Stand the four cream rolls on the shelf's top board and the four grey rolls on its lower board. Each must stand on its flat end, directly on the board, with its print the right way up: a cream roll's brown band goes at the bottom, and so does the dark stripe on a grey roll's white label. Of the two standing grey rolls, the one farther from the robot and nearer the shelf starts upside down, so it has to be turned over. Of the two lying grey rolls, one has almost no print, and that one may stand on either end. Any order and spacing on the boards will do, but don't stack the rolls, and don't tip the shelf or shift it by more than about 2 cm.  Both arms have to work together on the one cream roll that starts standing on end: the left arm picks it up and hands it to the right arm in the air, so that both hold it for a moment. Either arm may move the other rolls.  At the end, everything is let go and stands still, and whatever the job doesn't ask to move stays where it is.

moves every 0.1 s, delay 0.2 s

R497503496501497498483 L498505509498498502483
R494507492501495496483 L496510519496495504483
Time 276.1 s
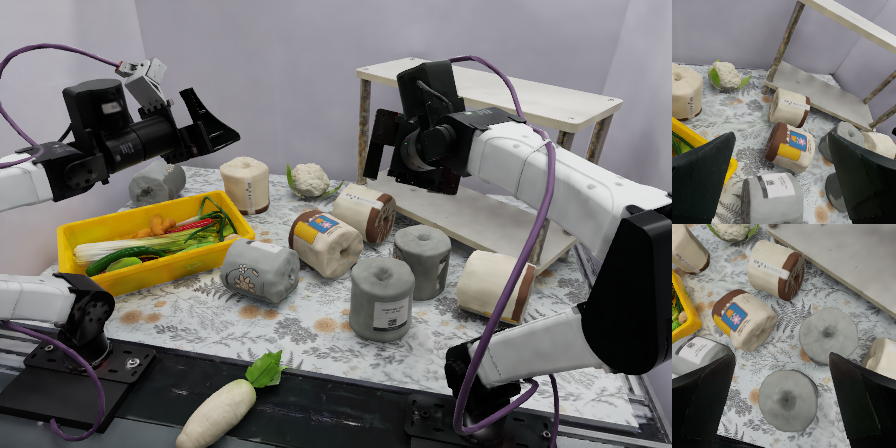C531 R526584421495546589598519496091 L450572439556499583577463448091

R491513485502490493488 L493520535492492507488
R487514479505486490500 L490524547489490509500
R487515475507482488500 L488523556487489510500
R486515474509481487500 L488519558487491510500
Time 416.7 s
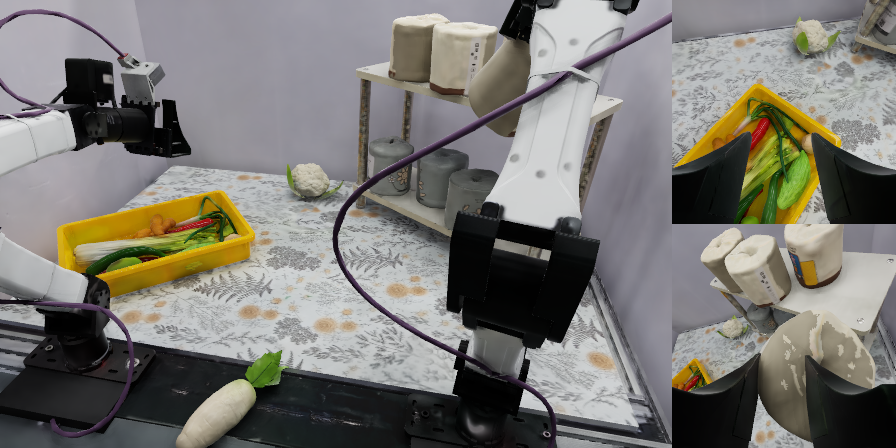C531 R563525410518517597593528478038 L422586461539532586591497459060

R535491529487492471490 L503492496501503502500
R538501538485489473490 L503491497501503502500
R536514544485488477490 L502492497
R532521545486488481490 L502495497
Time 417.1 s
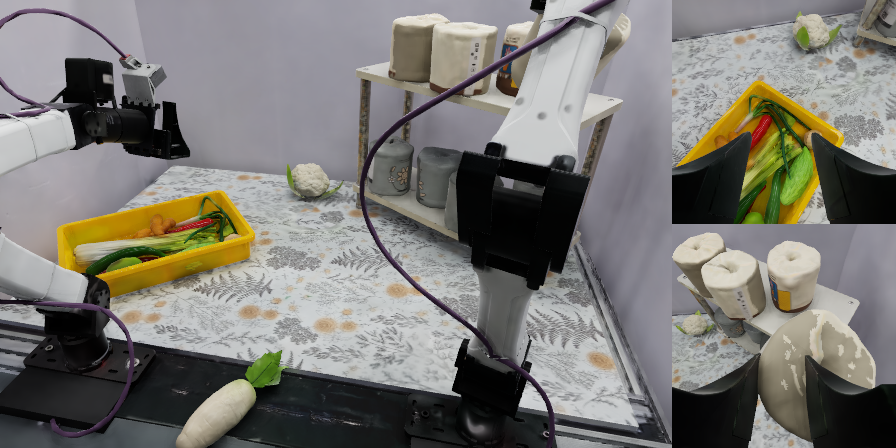C531 R574518417520520596598502480038 L422586461540533586591499458060

R518520536490489486490 L502500498
R509512528495491488490 L501502499
R502503517500494490490
R497497511502495492490
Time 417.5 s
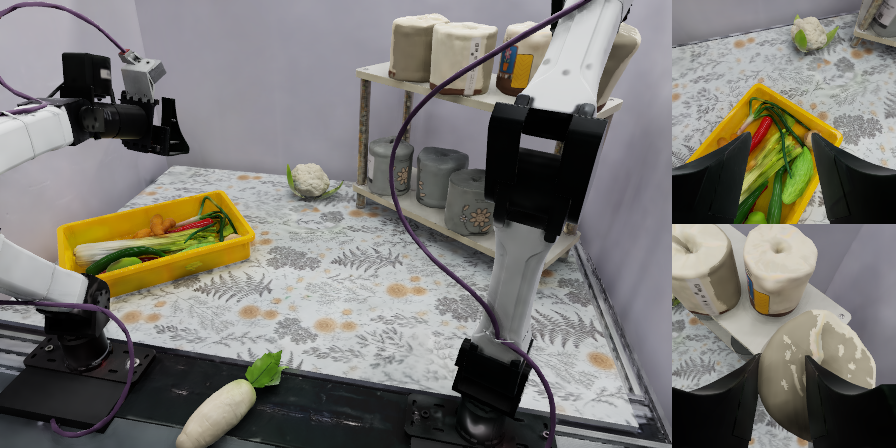C531 R585528432514534593599488490038 L422585460541533585590501456060

R497496510503496493490
R498493507504497494490
R499493507504498494490
R498493505504498494490
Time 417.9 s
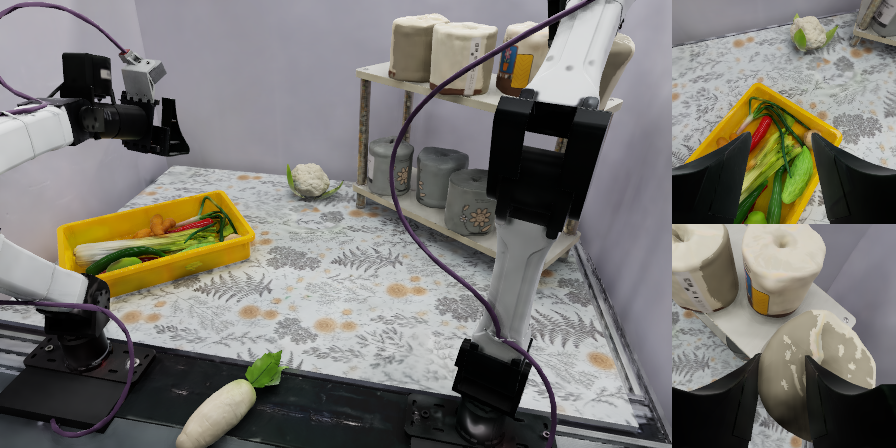C531 R586532435512537592599485493038 L423585460541533585590501456060

R497491505505498494490
R497493505505498494490
R497495506504499494490
R498497507503499495490
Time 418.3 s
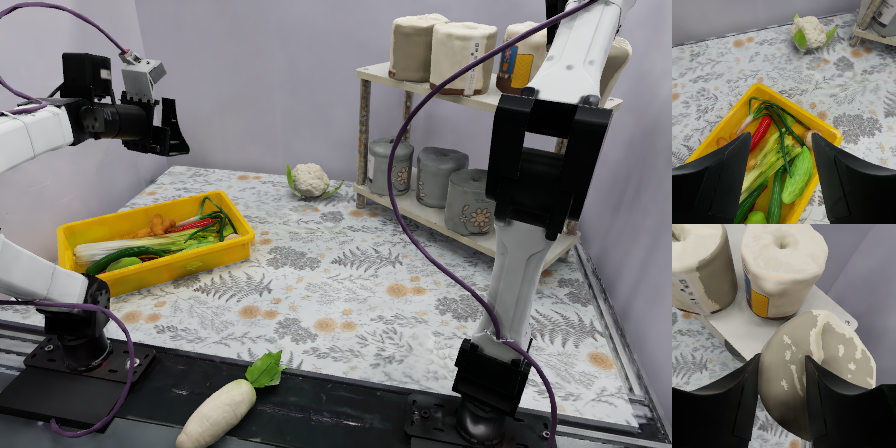C531 R586533437511536593599484494038 L423585460541533585590501456060

R498497506502499496490
R499497505502499496490
R499497503501499497490
R499497502501499497490
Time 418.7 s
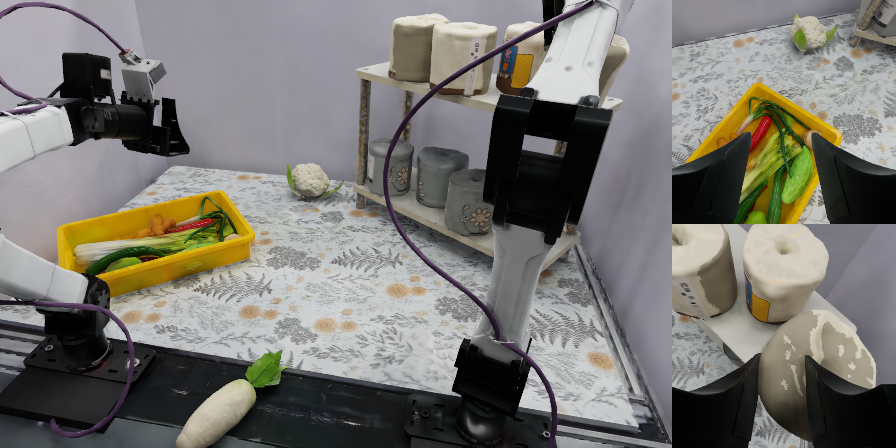C531 R586533438512534593598483494038 L423585460541533585590501456060

R498497502501499497490
R498497502501499497490
R499497501501499497490
R499497501
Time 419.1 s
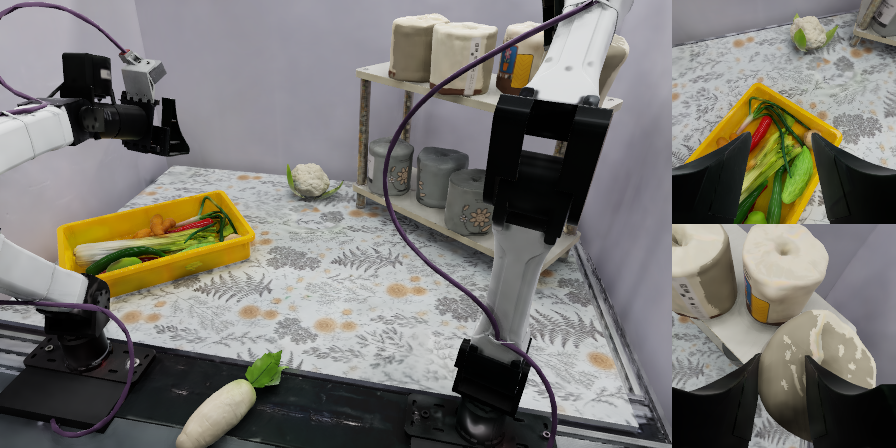C531 R586533438512533594598482494038 L423585460541533585590501456060

R500497500
R500497500
R500497499
R500497499
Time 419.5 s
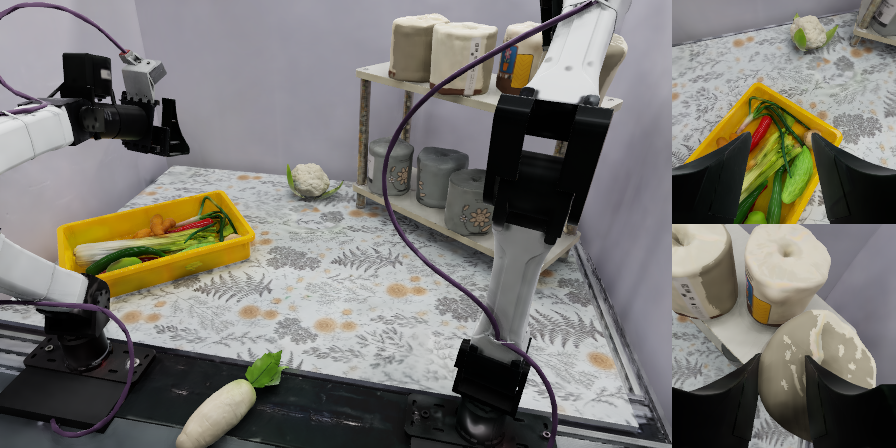C531 R585533439511533594598481495038 L423585460541533585590501456060

R500497499
R500497499501500500529
R500497499501500500529
R500497499500500500527
R499501498
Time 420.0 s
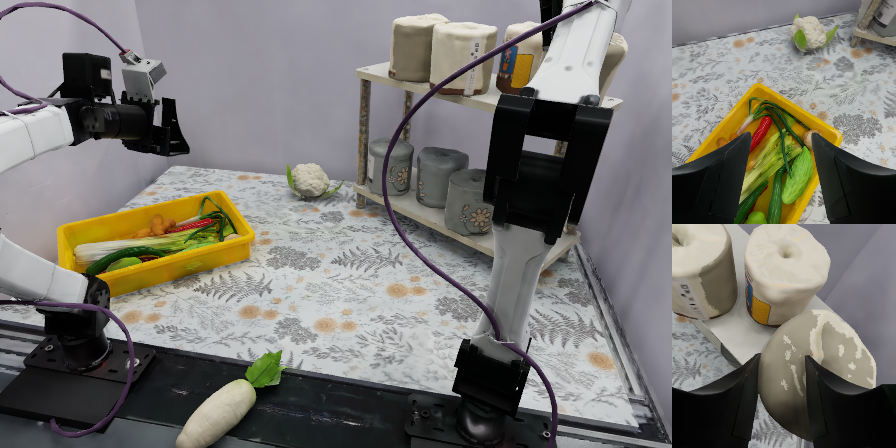C531 R586532439511532594598480495051 L423585460541533585590501456060

R500504498497500502500
R500505499497501502500
R500503499499501502500
R501502499500501503500
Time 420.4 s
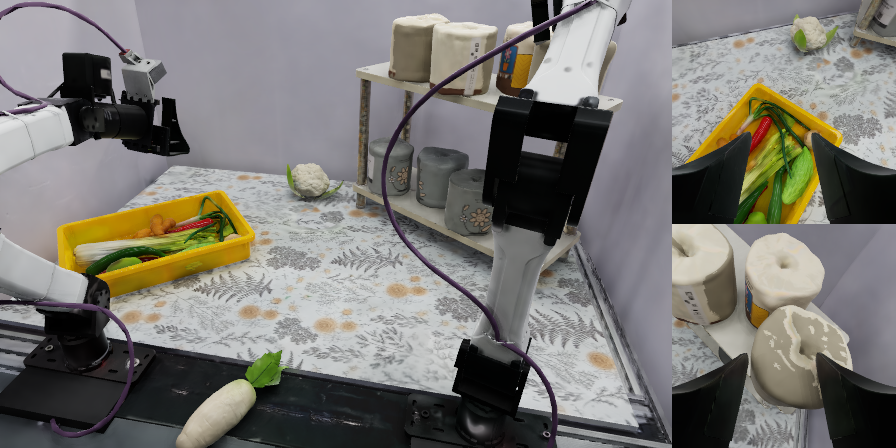C531 R585529439512529595597478495066 L423585460541533585590501456060

R500498498502500503500
R500494497504500502500
R500492495505500503500
R500493494506500503500
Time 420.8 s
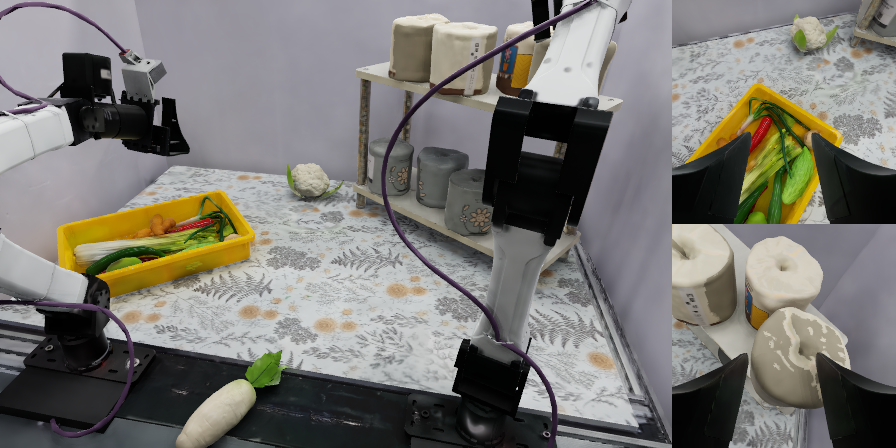C531 R585528439512528595597477494066 L423585460541533585590501456060

R502493488504500504500
R502494483501500505500
R502493477500500505500
R499493471498500505500
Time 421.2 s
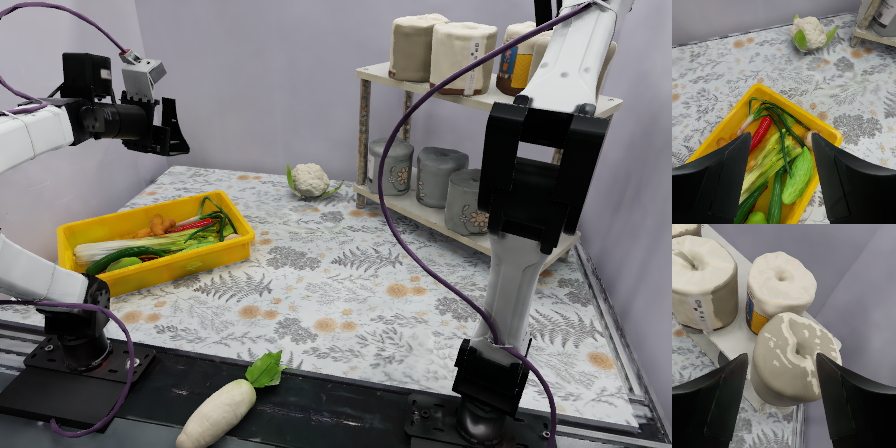C531 R585524436512521597597476493066 L423585460541533585590501456060

R497498463497499505500
R494503456497499505500
R493508459496498505500
R491510465496497505500
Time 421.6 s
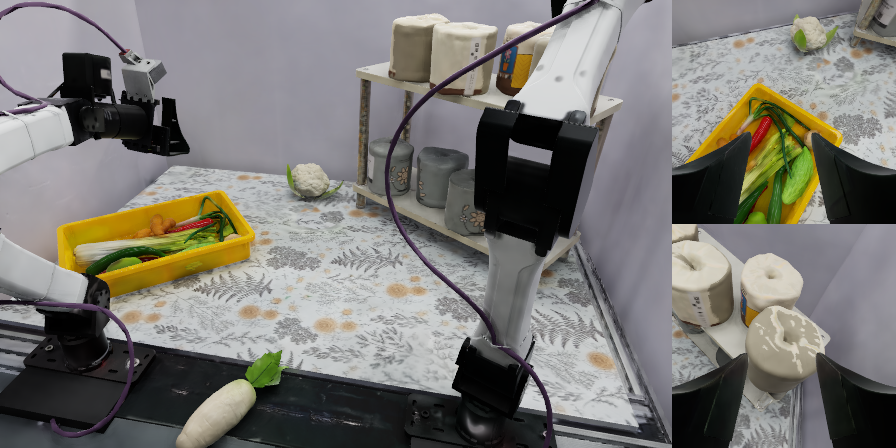C531 R587520427514519597597476490066 L423585460541533585590501456060

R493516483495496506500
R498520496494496507500
R501521503493497508500
R503521504493498508500
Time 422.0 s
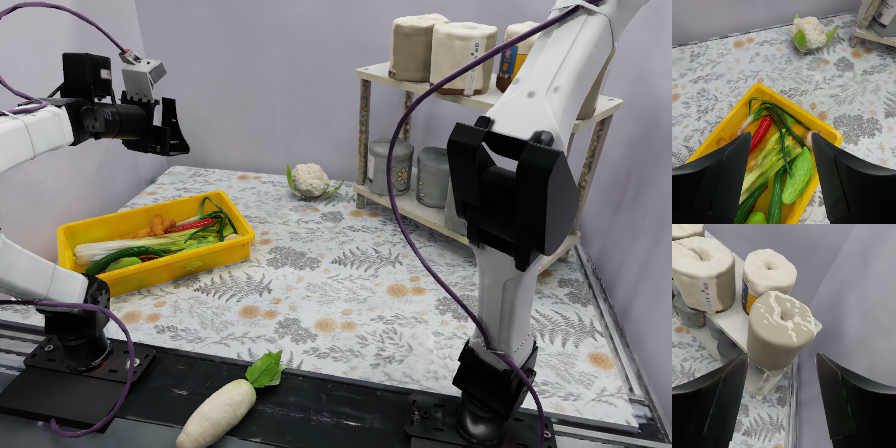C531 R585516416515516598596475490066 L423585460541533585590501456060

R505520504494499507500
R505518503495499506500
R505515503496500505500
R504512502496500505500
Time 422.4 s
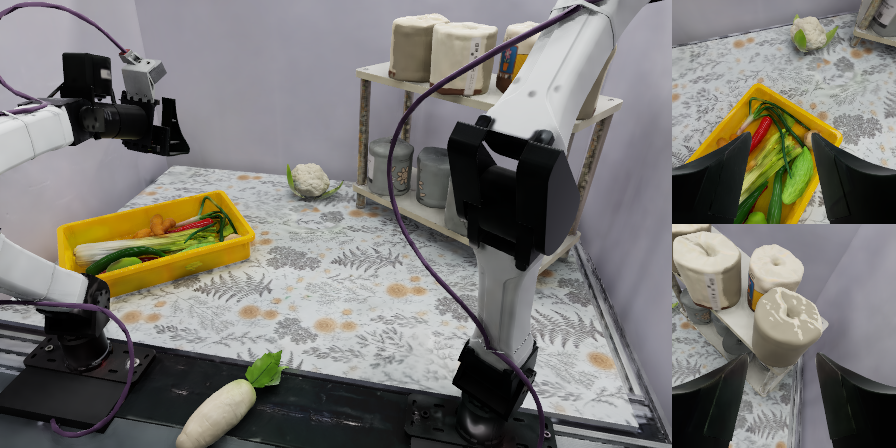C531 R584518416512518598597476492066 L423585460541533585590501456060

R502508502498500503500
R501503501
R499498499
R498496498
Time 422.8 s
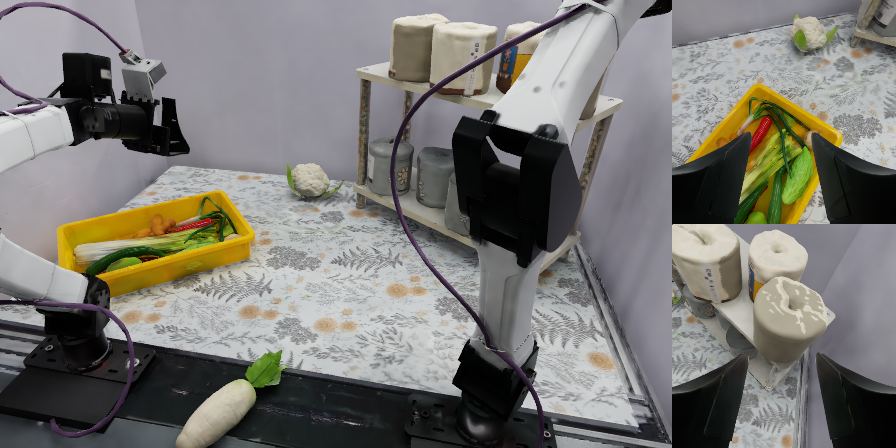C531 R585522417511523597598481493066 L423585460541533585590501456060

R498496498
R498496498
R499496498
R499497499
R500498500
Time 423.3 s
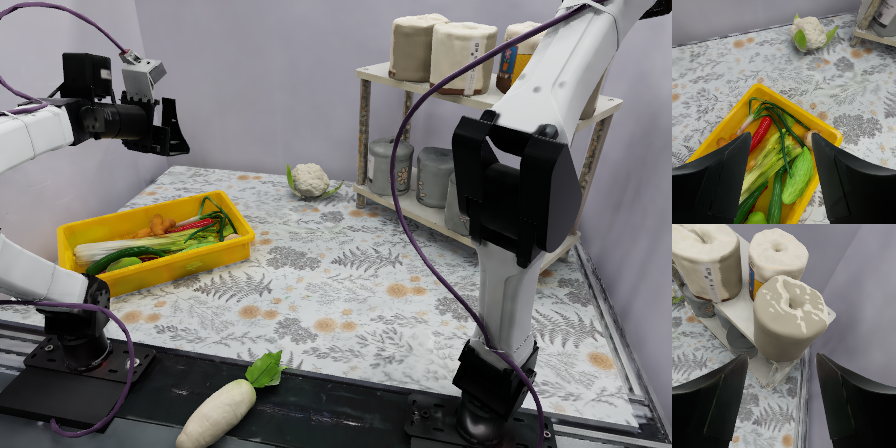C531 R585522417511523597598481493066 L423585460541533585590501456060

hold
R501499502
hold
hold
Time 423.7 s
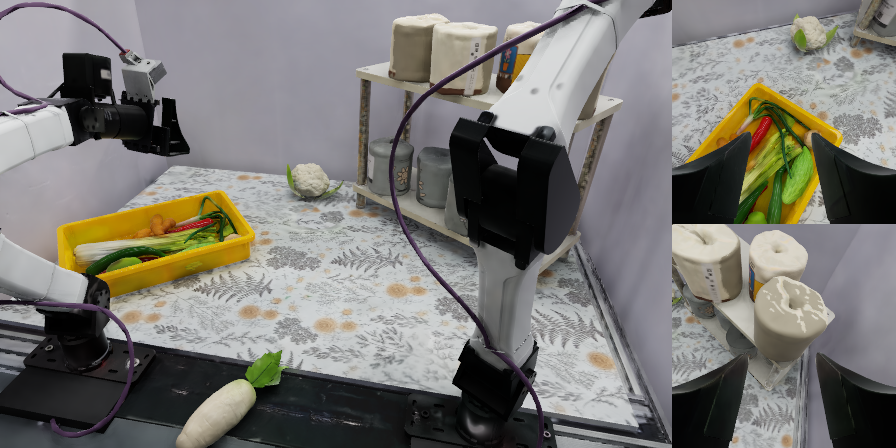C531 R585522416512522597598480493066 L423585460541533585590501456060

hold
hold
hold
hold
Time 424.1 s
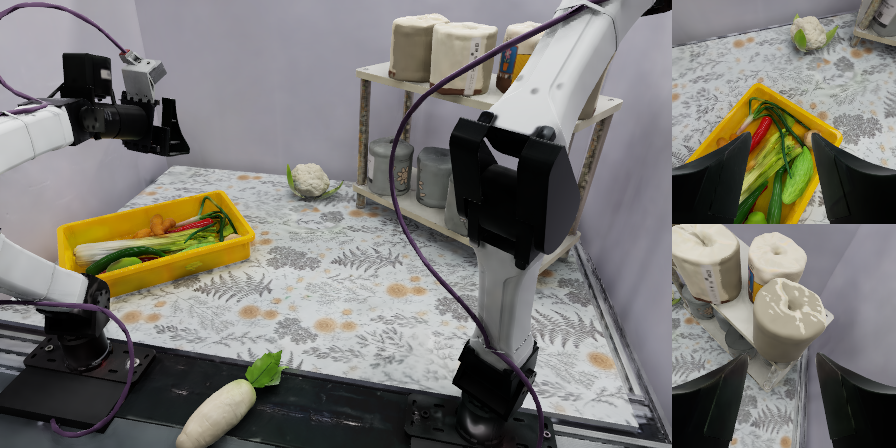C531 R585521417512522597598480493066 L423585460541533585590501456060

hold
hold
hold
hold
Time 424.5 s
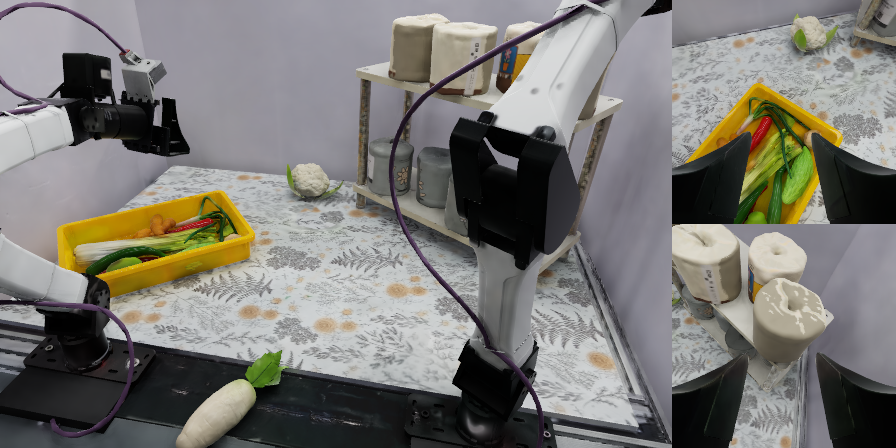C531 R585521417512522597598480493066 L423585460541533585590501456060

hold
hold
hold
hold
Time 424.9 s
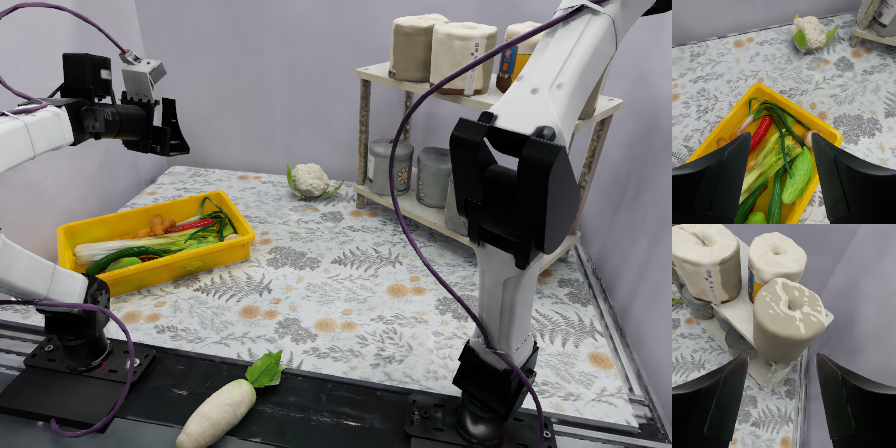C531 R585521417512522597598480493066 L423585460541533585590501456060

done
